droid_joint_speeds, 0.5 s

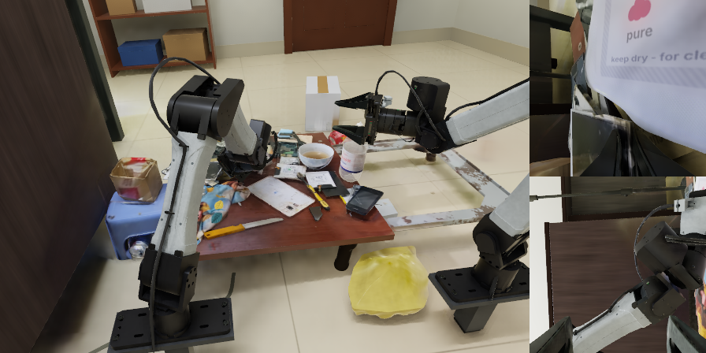R joints 18 78 34 42 -41 90, 328 -83 249, 50 87 -2, -2 -1 -100, 59. L joints -27 126 72 9 -49 31, 500 199 41, 75 46 -47, -18 -54 -82, 10. Camera -381 203 548, 84 -12 -53, -15 -99 0

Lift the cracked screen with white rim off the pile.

[0.00, 0.00, 0.00, 0.00, 0.00, 0.00, 0.38, -0.03, -0.04, 0.00, 0.02, -0.15, 0.11, 0.95]
